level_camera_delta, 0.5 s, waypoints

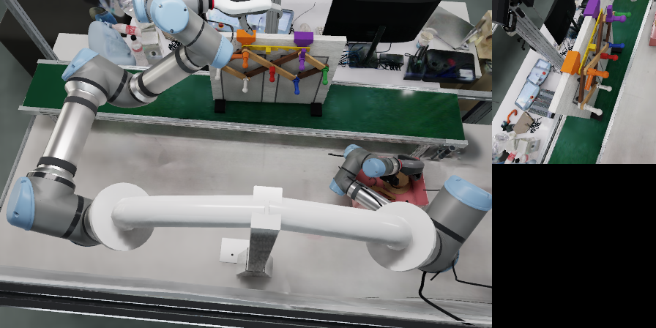R 750 1565 612, -1 100 0, 91 0 42, 89, tips -30 78 209, -26 183 208, -24 122 123, -46 121 109, -64 115 91. L 56 798 809, 41 91 -7, 86 -36 37, 80, tips 37 83 204, 31 178 204, 26 121 119, 47 120 105, 66 113 87. Camera 1623, 0 92 40, 100 0 0

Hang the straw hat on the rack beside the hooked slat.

R501524500500500500507t500500500i500500500m500500500l500500500 L500500500500500500507t500500500i500500500
